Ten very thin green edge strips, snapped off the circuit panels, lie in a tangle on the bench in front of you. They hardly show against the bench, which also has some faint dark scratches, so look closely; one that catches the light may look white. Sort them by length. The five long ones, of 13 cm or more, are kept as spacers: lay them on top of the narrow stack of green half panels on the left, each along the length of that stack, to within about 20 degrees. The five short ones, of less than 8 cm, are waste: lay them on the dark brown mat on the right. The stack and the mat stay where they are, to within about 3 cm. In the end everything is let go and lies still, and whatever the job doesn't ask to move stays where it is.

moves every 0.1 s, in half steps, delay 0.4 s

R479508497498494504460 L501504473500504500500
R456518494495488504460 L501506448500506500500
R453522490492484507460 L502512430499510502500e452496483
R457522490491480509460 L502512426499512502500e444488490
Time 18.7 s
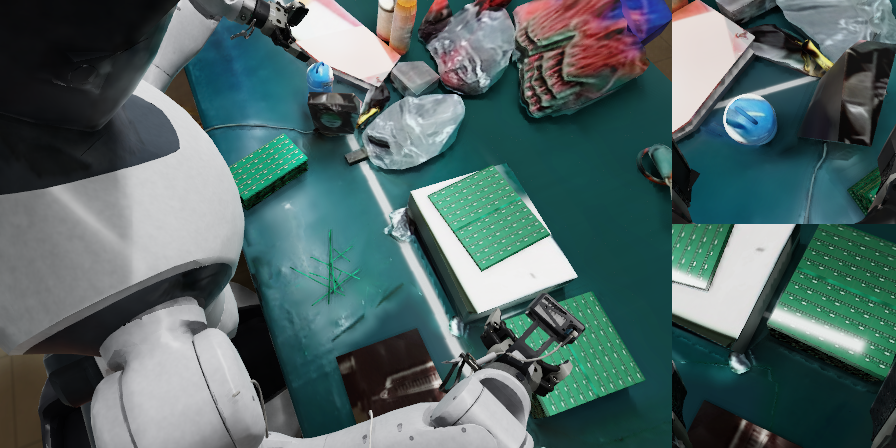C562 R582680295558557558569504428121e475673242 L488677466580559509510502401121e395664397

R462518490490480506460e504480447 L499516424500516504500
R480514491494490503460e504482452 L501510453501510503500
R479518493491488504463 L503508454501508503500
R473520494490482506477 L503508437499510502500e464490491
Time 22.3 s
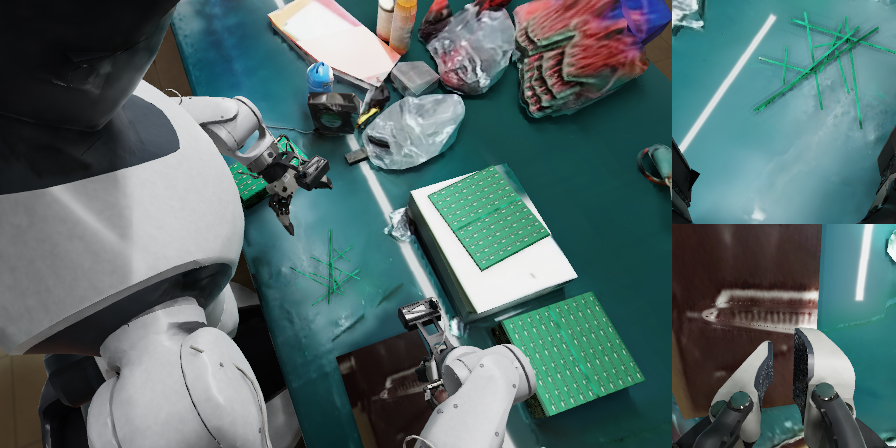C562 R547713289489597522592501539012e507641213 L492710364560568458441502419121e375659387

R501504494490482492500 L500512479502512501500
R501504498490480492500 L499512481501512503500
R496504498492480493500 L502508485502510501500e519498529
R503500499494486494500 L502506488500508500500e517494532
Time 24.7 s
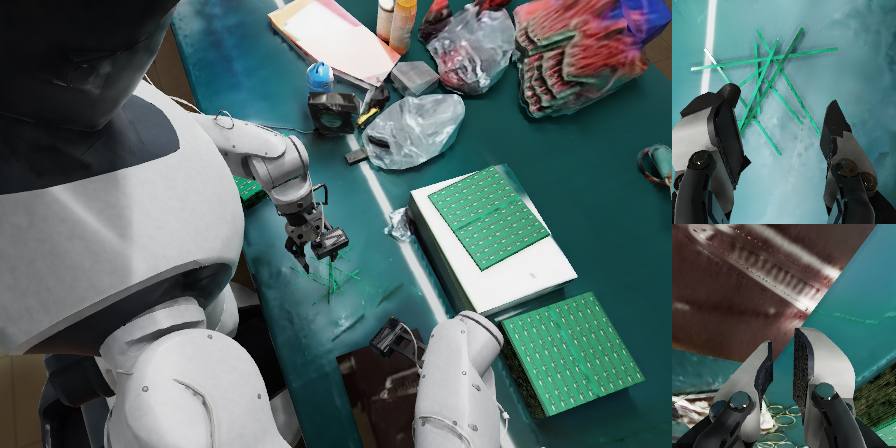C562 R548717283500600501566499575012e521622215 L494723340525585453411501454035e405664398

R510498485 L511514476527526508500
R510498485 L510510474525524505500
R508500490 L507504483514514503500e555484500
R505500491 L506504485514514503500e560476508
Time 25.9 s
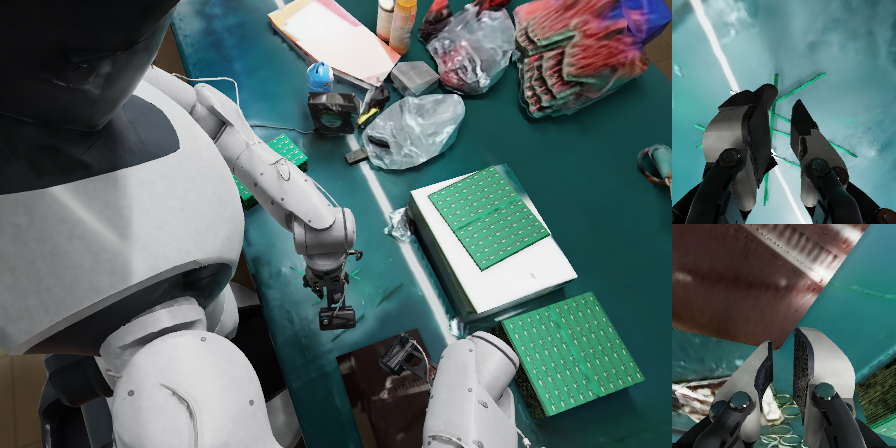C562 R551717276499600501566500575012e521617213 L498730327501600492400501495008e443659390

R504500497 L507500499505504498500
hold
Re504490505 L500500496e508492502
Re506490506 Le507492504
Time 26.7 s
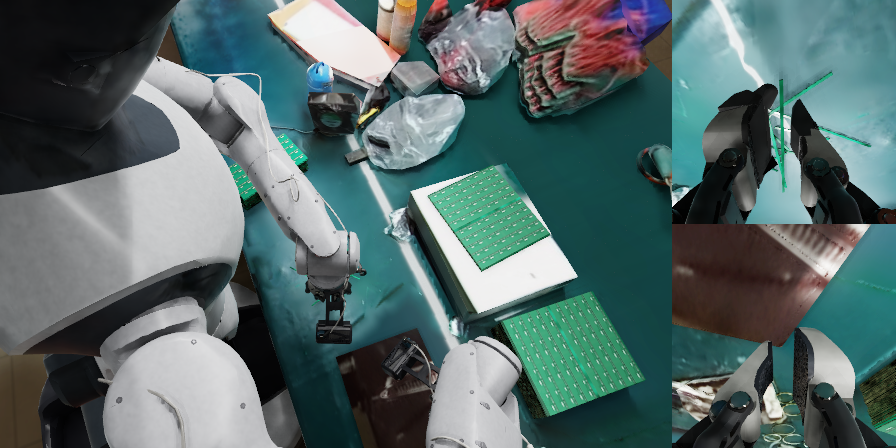C562 R553717274500600501566499575012e522614213 L498731326501600501400501502008e453653389

hold
hold
hold
L500506500
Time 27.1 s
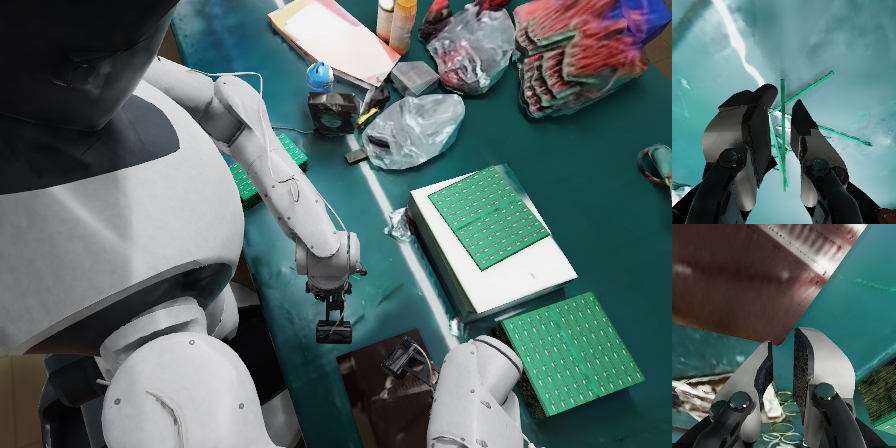C562 R553717275500600501566499575012e522614213 L498731326501600501400501502008e453653389

L500512500
L499512502e517482507
L497512501e522478510
L505512507
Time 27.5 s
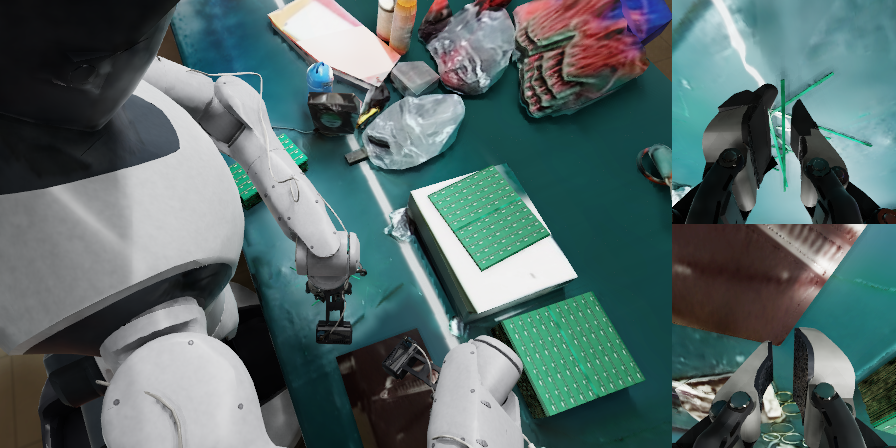C562 R553717275500600501566499575012e522614214 L498731326501600501400501502008e454652389

L502512505
L501512503
L499514502e514486503
L497512501e517482502
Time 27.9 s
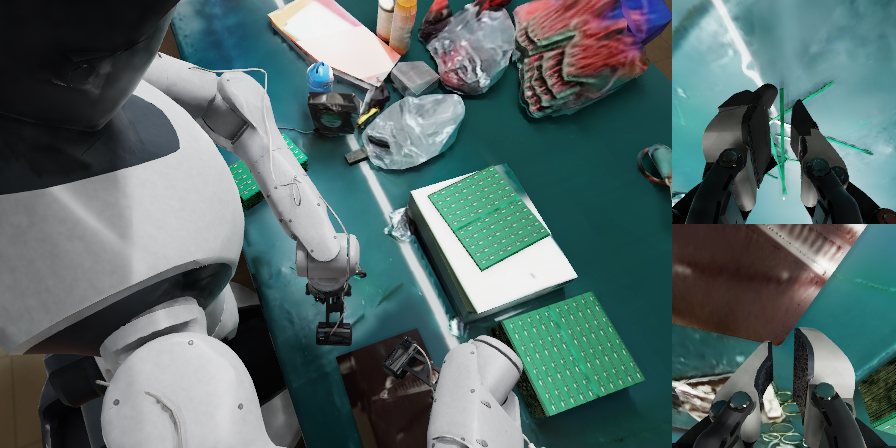C562 R553717275500600501566499575012e522614214 L498734326501600501400501502008e456650389

L503510506
L503512504
L502510501
L498508499
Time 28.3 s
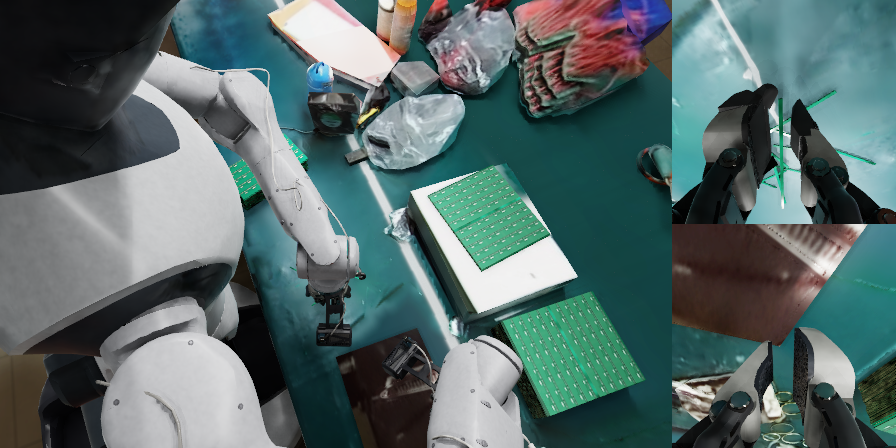C562 R553717275500600501566499575012e522614214 L498736326501600501400501502008e457649389

L498508499e509490500
L497508501e511488501
L503506504
L501508503
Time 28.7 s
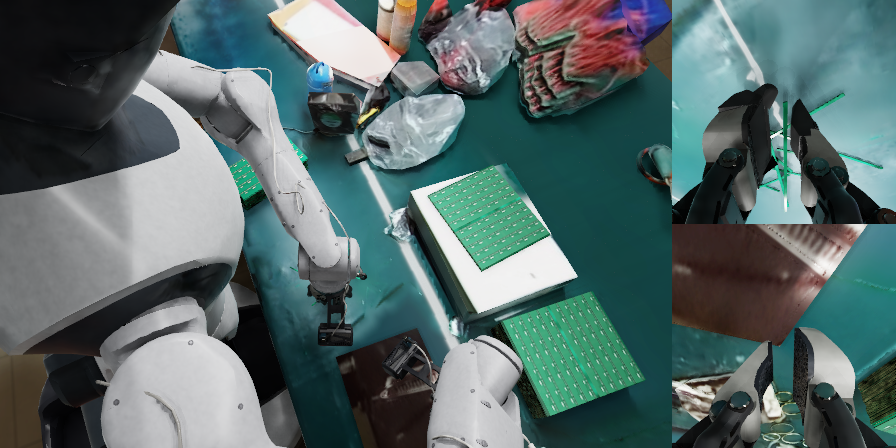C562 R553717275500600501566499575012e522614214 L499738326501600501400501502008e458648389

L500508500
L499508502
L497508501
L500500500
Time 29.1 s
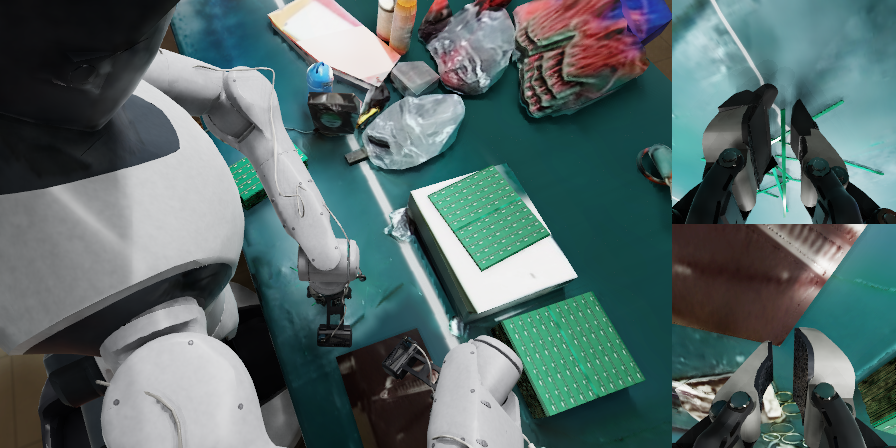C562 R553717275500600501566499575012e522614214 L499740326501600501400501502008e459647388

hold
L499498502
hold
L499502502
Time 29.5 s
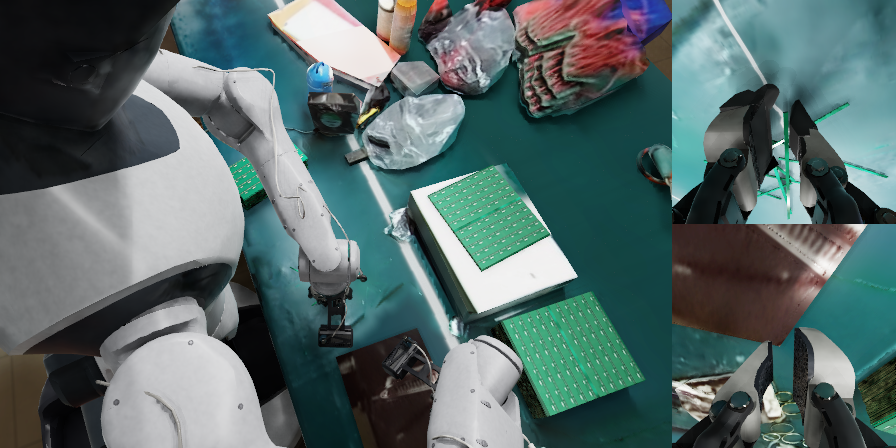C562 R553717275500600501566499575012e522614214 L499740326501600501400501502006e460647388

L499504502
L502504501
hold
L499504502
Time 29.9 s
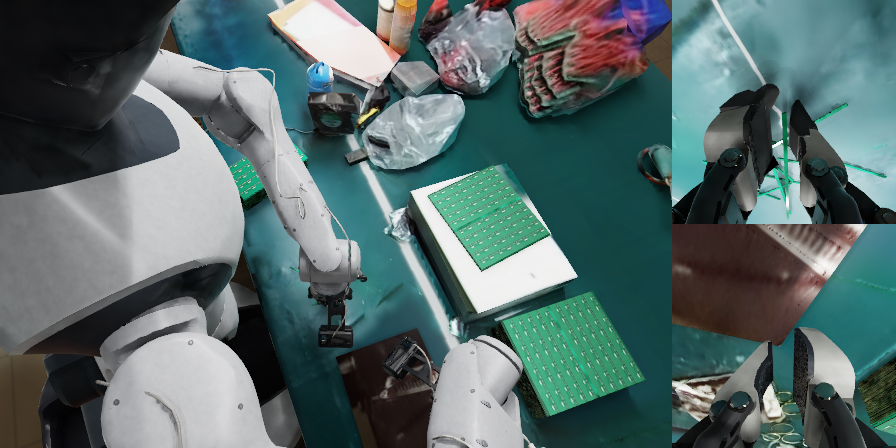C562 R553717275500600501566499575012e522614214 L499740326501600501400501502006e460647388

L498504504
L498504504
L498504504
L498504504
L498504504
L498504504500500500493
L498504504500500500493
L496502503
L498502504
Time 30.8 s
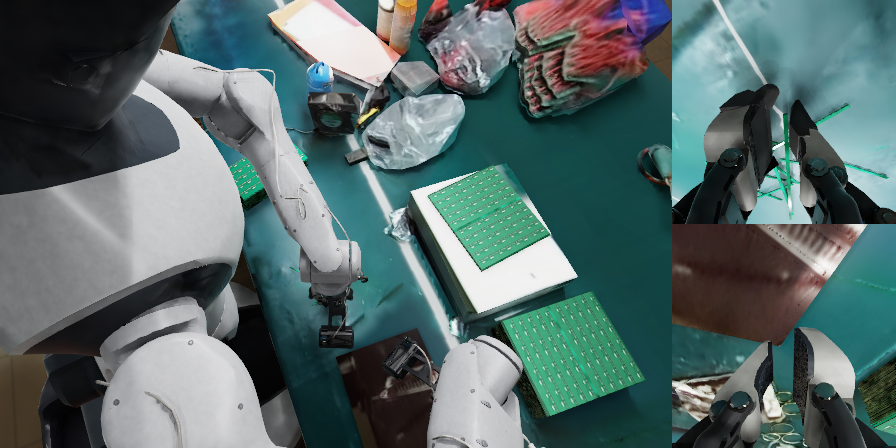C562 R553717275500600501566499575012e522614214 L499740326501600501400501502006e460647388

L498502504
L498494504
L498484504
L499470502
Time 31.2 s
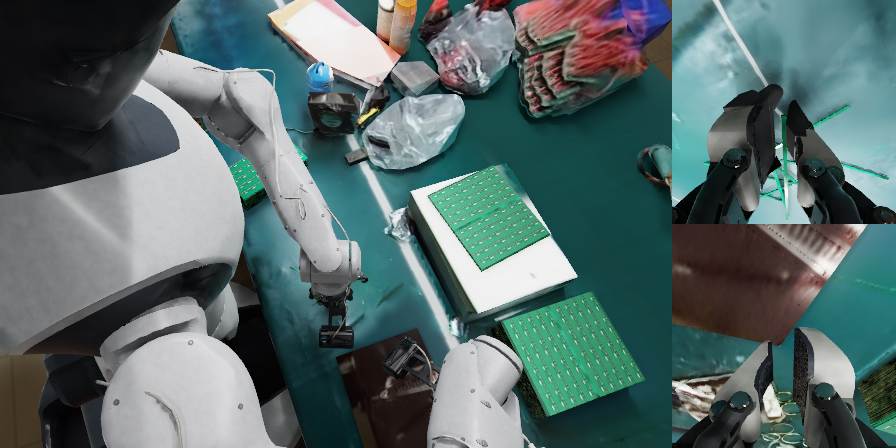C562 R553717275500600501566499575012e522614214 L499740326501600501400501502002e460647388

L503462499
L503474499
L504490500e508488507
Le507492504
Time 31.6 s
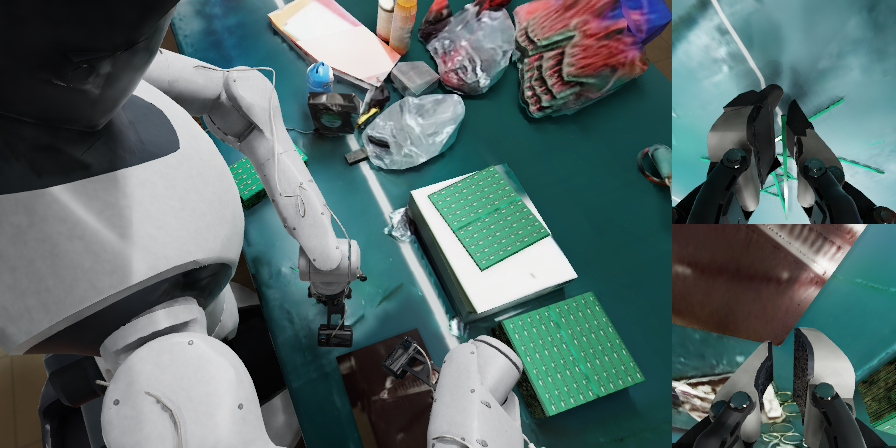C562 R553717275500600501566499575012e522614214 L499737326500600501400500502002e460647389

hold
hold
hold
L484488516501504498498
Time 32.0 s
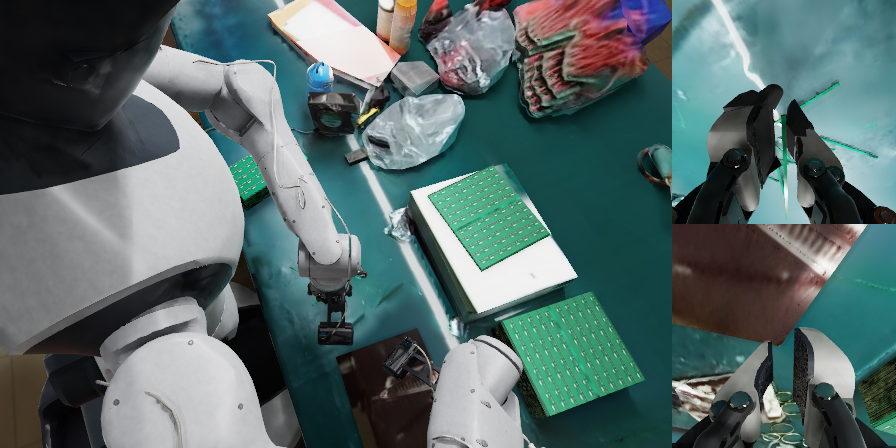C562 R553717275500600501566499575012e522614214 L499734326501600501400501502002e460645390

L469478535501506498498
L460474551500512500498
L459472553500516500498
L458470555500518500498e487458564
L474482534500510500498e501464539
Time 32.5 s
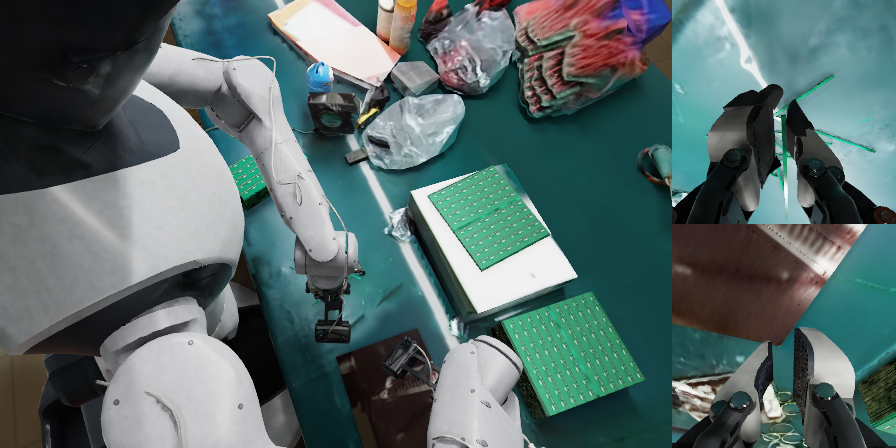C562 R553717275500600501566499575012e522614214 L496732329501600501400501504002e459643395

L475480537502510501498
L464474544500516500498
L457470554500520500498
L471480536500512500498
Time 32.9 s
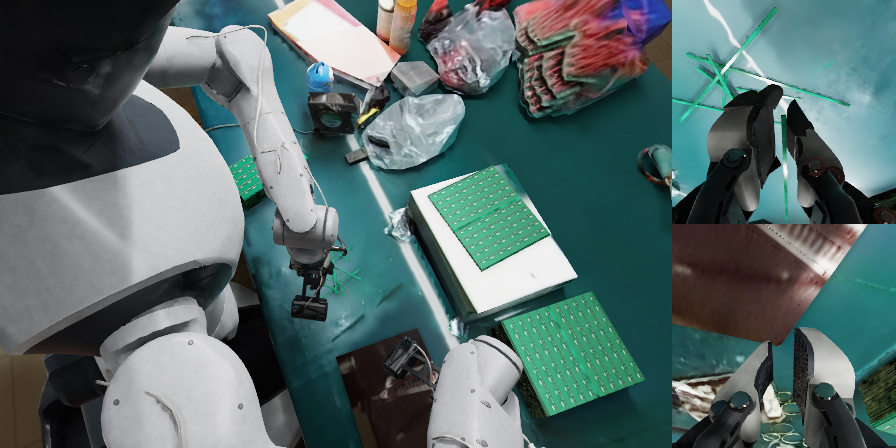C562 R553717275500600501566499575012e522614214 L489727339501600501401501514002e456638407

L471480536500512500498
L461476545500516500498
L457472554500518500498e466454550
L471480536500512500498e480462532
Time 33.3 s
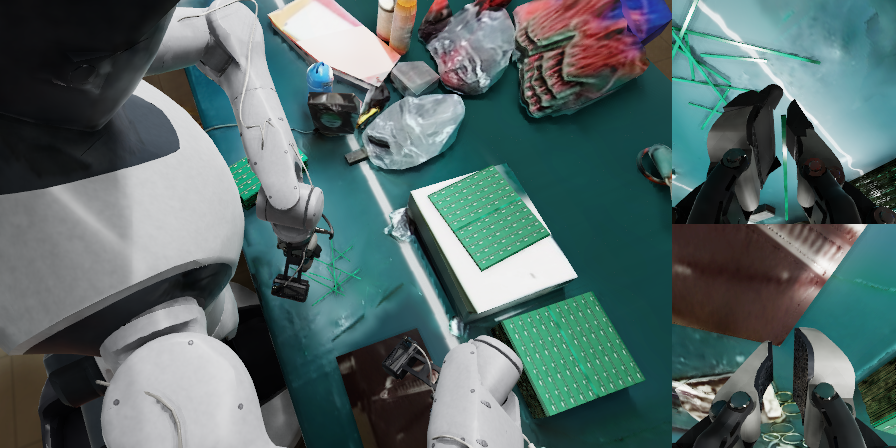C562 R553717275500600501566499575012e522614214 L482722347501600501403501525002e452632415

L471484541503512499498
L459484548500518500498
L451482555499518502498
L467486539500510500498
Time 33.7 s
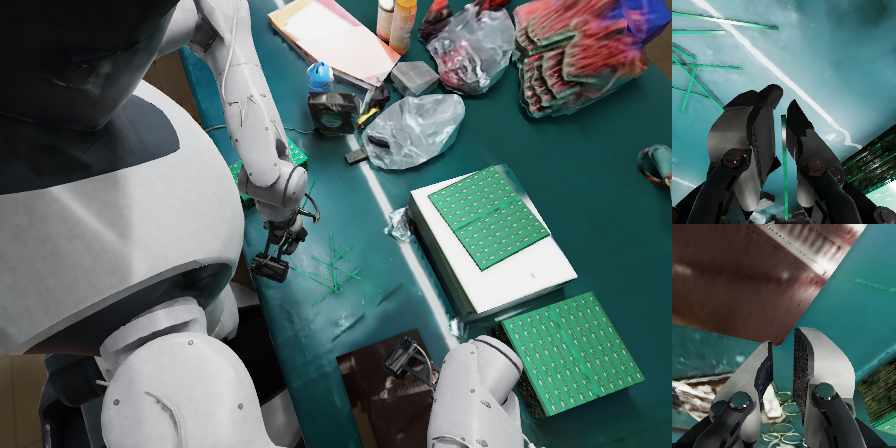C562 R553717275500600501566499575012e522614214 L475718355502600500407501535002e445625423

L467492539500510500498e471462523
L458494547500516500498e462452527
L453494561502518501498
L464496540502512501498
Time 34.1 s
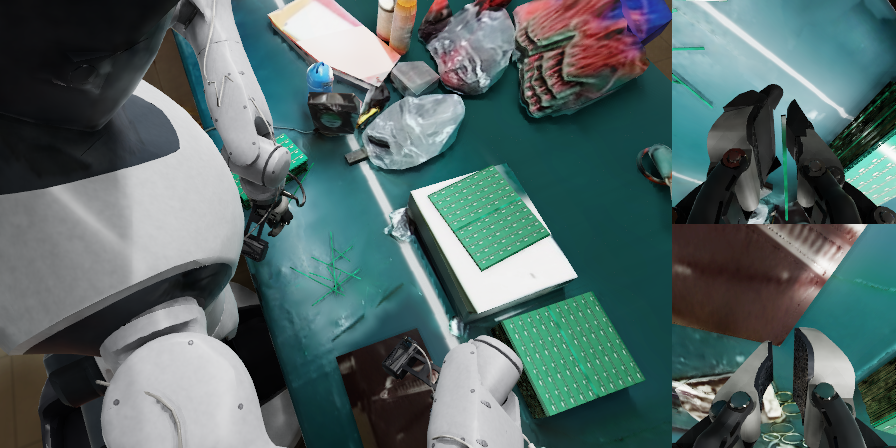C562 R553717275500600501566499575012e522614214 L467715364502600500411502546002e437619430

L464498540502510501498
L458498547499516502498e456452517
L450498557499516502498e452442517
L467498543503512499498
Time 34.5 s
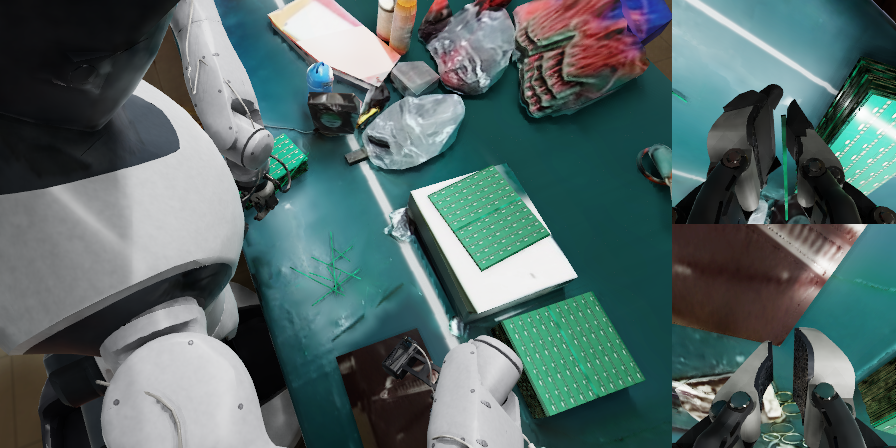C562 R553717275500600501566499575012e522614214 L460714373502600501417501555002e428611435

L464500540502512501498
L460500544499516502498e463454505
L459500550502514501498e471448502
L470498538502510501498
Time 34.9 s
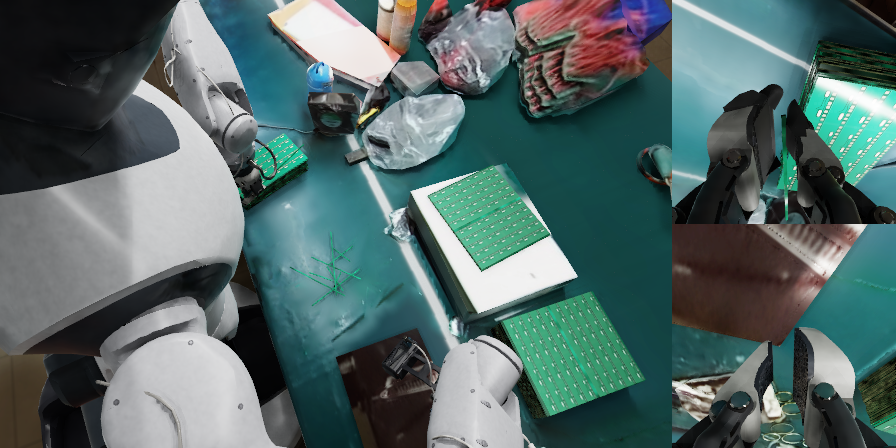C562 R553717275500600501566499575012e522614214 L452714383502600500424501565002e420603438

L476502528500508500498
L480504523500510500498
L478506522501508503498e515470497
L485504519500506500498e525470496
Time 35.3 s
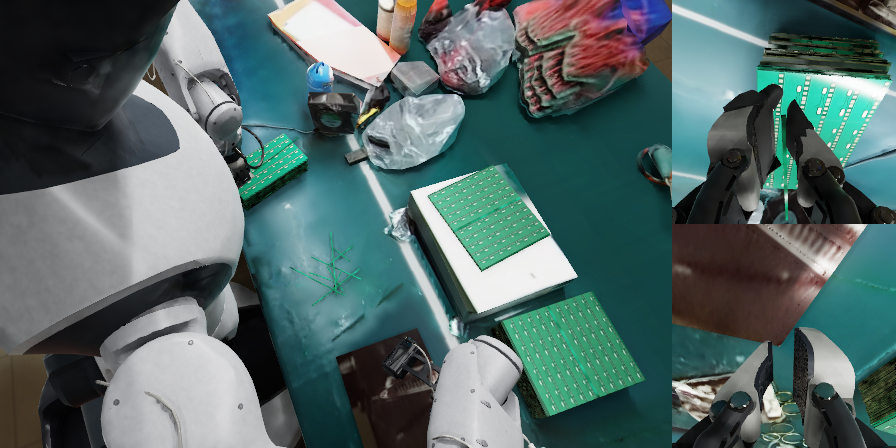C562 R553717275500600501566499575012e522614214 L445714391502600500431501573002e414596438

L489504519502508501498
L490504515502506501498
L495502509
L495506504
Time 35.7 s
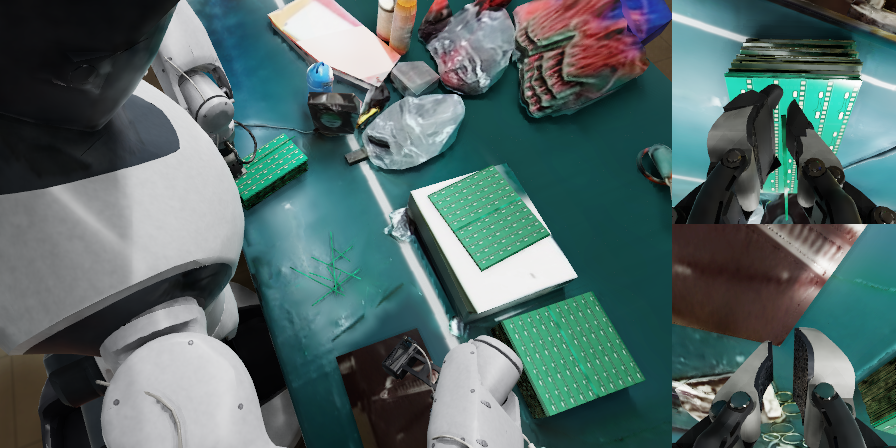C562 R553717275500600501566499575012e522614214 L441715394502600499436502577002e413592438

L498510504500502500498e522498498
L495514504e526498498
L495510504
L496504503
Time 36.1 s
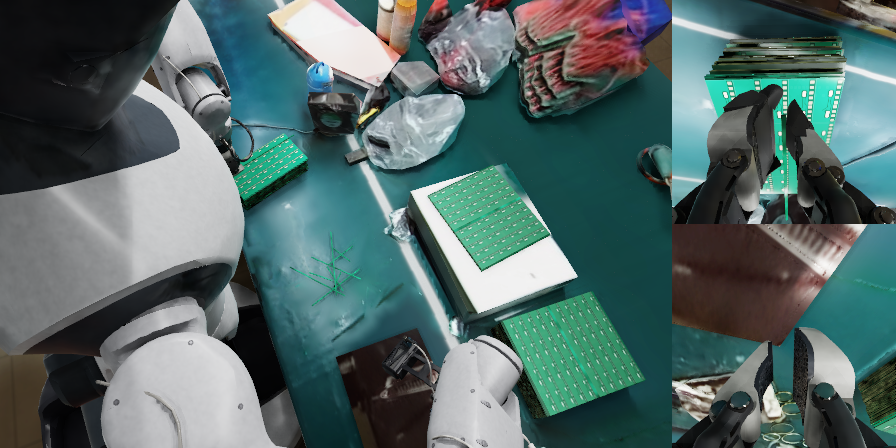C562 R553717275500600501566499575012e522614214 L440716396502600500438501579002e416590437

hold
hold
hold
L500506500
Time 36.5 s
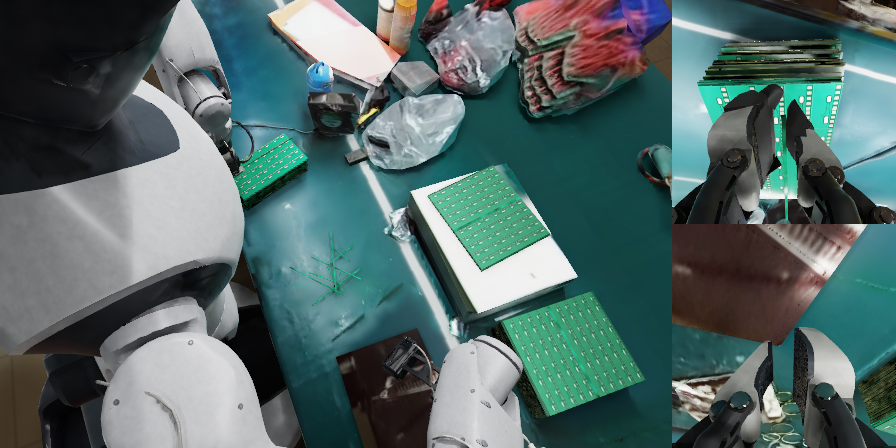C562 R553717275500600501566499575012e522614214 L440718397501600500439501579002e418590437

L500512500
L500512500
L500512500
L501512498
L499510497
L500508500
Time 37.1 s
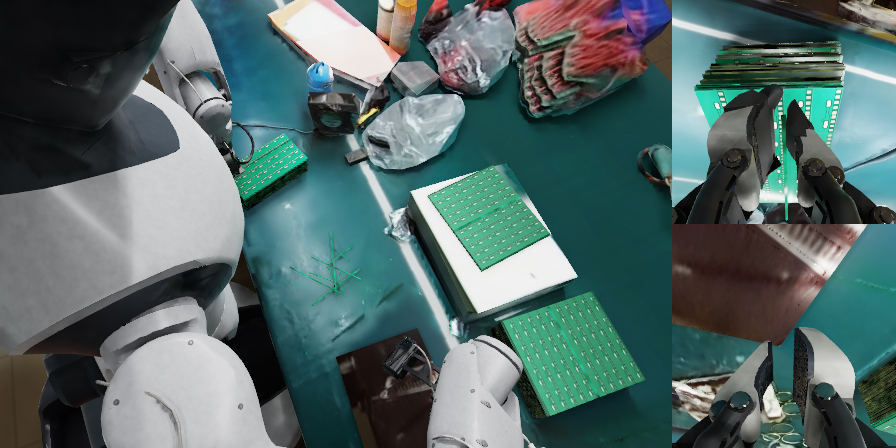C562 R553717275500600501566499575012e522614214 L439719397501600500439501579002e419591437

L500508500
L500508500
L501506498
L501506498
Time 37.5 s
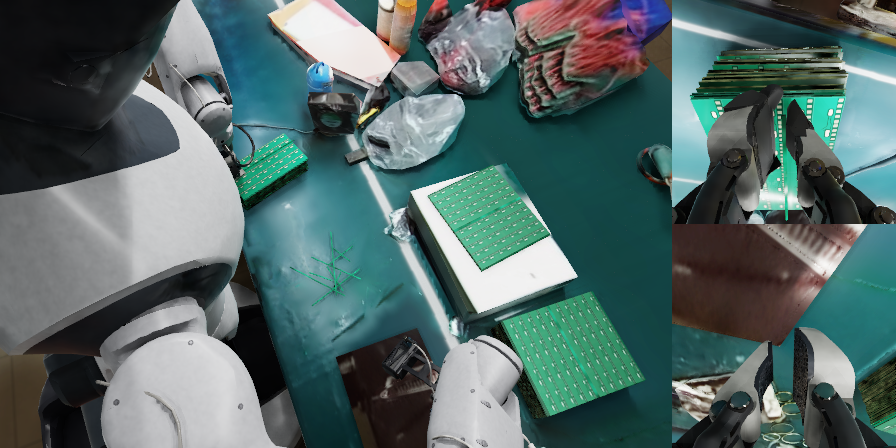C562 R553717275500600501566499575012e522614214 L439721397501600500439501579002e420593437

L501506498
L500500500
hold
hold
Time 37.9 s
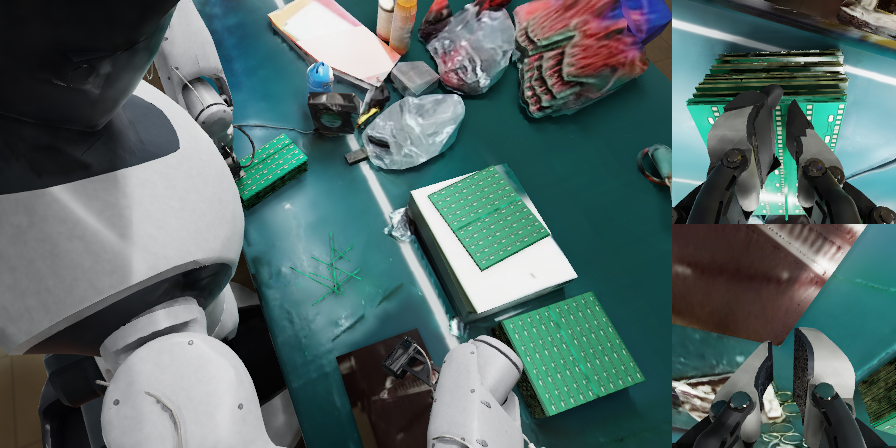C562 R553717275500600501566499575012e522614214 L439722397501600500439501579002e421593437

hold
hold
L500498500500500500514
L500498500500500500509
